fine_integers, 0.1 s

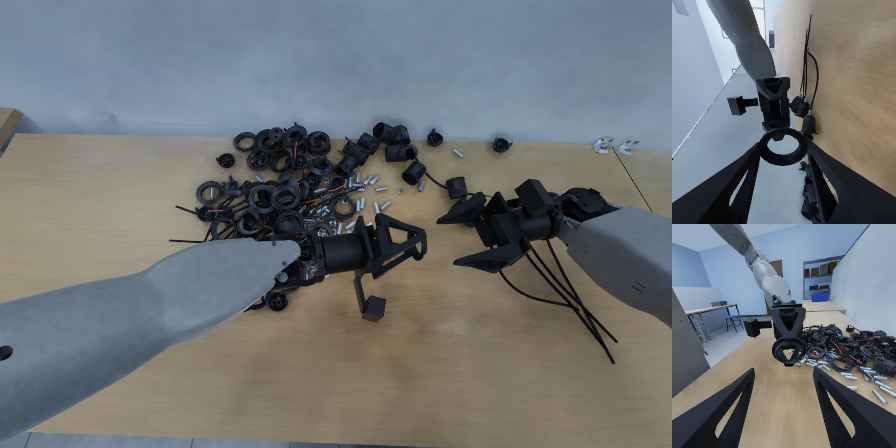R 439 -44 127, -29 96 0, 95 29 -9, 69. L 430 19 124, 26 -96 -14, -7 12 -99, 55. Base. Head 0 62. Camera 247 121 573, 42 4 -91, 8 -100 -1
43898,-4391,12693,-10411,-12759,-9250,6917,42965,1886,12403,-3338,22348,-19558,5498,0,0,0,0,10895

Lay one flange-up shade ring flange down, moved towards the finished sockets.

44495,-4536,13103,-10412,-12843,-9327,6982,42862,1370,12548,-3417,21948,-20105,4366,0,0,-4,0,10902
